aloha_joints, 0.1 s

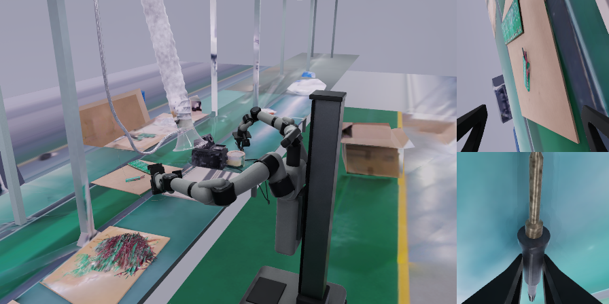R joints -64 66 -34 -55 -37 -62 -71, 499 -545 23, 18 -22 -96, 78 62 0, 17. L joints -61 60 -52 -94 -13 -16 -17, 645 162 67, 73 -56 -40, -31 25 -92, 89. Torso joints 279. Base. Camera -375 1591 830, 38 -86 -34, -91 -41 0
[-1.070, 1.040, -0.911, -1.635, -0.231, -0.282, -0.292, 0.99, -1.120, 1.155, -0.595, -0.952, -0.638, -1.091, -1.243, 0.19, 0.279, 0.000, 0.000, 0.000]

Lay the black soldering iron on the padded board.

[-1.070, 1.040, -0.911, -1.635, -0.230, -0.287, -0.292, 1.00, -1.117, 1.155, -0.599, -0.957, -0.639, -1.084, -1.239, 0.00, 0.279, 0.000, 0.000, -0.001]
